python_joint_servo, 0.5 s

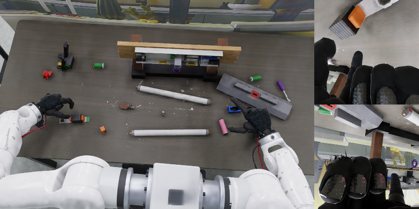R joints -137 -43 102 -113 -59 -12 -24, 343 -267 145, 25 67 -70, -93 -3 -35, 91, tips -53 -98 202, -43 -216 199, 2 -128 109, 15 -127 98, 24 -125 89. L joints 117 -16 -82 -75 19 -44 6, 323 441 72, -22 -72 -66, 95 -1 -31, 33, tips -17 137 193, -9 174 188, -18 123 105, -6 123 93, 0 126 80. Camera -41 48 1253, 34 1 -94, 7 -100 1
right.servo_j([-2.393, -0.754, 1.781, -1.967, -1.030, -0.217, -0.425])
right.gripper.move(0.091)
right.move_thumb(-0.053, -0.098, 0.202)
right.move_index(-0.043, -0.216, 0.199)
right.move_middle(0.002, -0.128, 0.109)
right.move_ring(0.015, -0.127, 0.098)
right.move_little(0.024, -0.125, 0.089)
left.servo_j([2.040, -0.272, -1.429, -1.302, 0.324, -0.762, 0.100])
left.gripper.move(0.033)
left.move_thumb(-0.017, 0.137, 0.193)
left.move_index(-0.009, 0.174, 0.188)
left.move_middle(-0.018, 0.123, 0.105)
left.move_ring(-0.006, 0.123, 0.093)
left.move_little(0.000, 0.126, 0.080)

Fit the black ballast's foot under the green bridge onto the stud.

left.servo_j([2.015, -0.311, -1.405, -1.294, 0.355, -0.746, 0.100])
left.gripper.move(0.043)
left.move_thumb(-0.021, 0.134, 0.195)
left.move_index(-0.011, 0.178, 0.190)
